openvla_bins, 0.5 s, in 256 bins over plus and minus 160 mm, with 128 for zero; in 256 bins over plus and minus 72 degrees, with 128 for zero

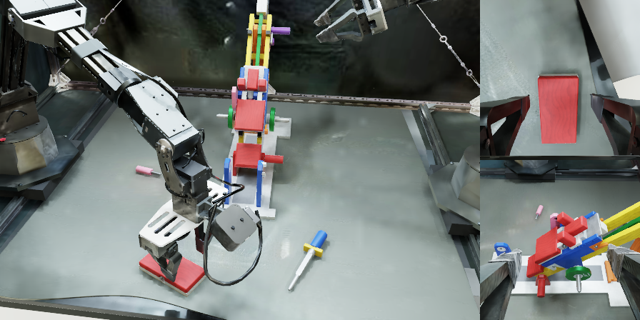R 149 -240 844, -91 26 31, 10 -58 81, 66. L -83 159 723, 0 84 54, -57 44 -69, 66. Camera 587, 0 -83 -56

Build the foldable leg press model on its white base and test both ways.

128 128 128 128 128 128 253 128 136 133 128 128 128 255
